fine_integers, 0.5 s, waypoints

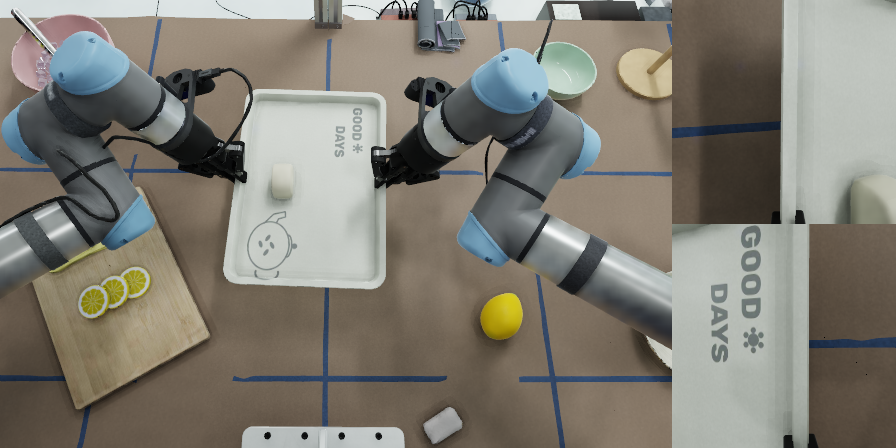R 529 -105 99, 1 41 -91, -4 -91 -41, 12. L 540 153 97, -2 -41 -91, -4 -91 41, 11. Camera 194 -16 794, 34 -1 -94, 0 -100 1
52867,-10488,9862,-27189,520,-22,1168,53953,15280,9721,27160,-603,-210,1142

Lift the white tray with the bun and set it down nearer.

52352,-12026,10321,-27190,511,-19,0,53476,13741,10200,27200,-432,-162,2
